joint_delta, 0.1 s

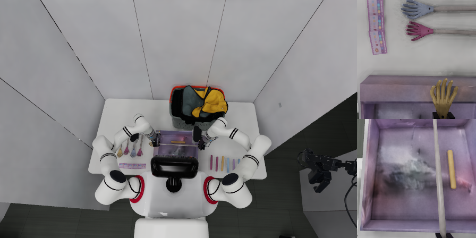R joints 49 79 -130 -89 -102 -74 143, 316 -150 109, 0 22 -98, 100 -3 -1, 8. L joints -47 -94 114 86 117 91 39, 323 120 114, 0 -19 -98, 100 1 0, 14. Camera -104 -16 1292, 46 1 -89, 2 -100 0

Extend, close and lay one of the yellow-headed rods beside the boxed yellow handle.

R552560491513479498555492 L445444513475518496457486
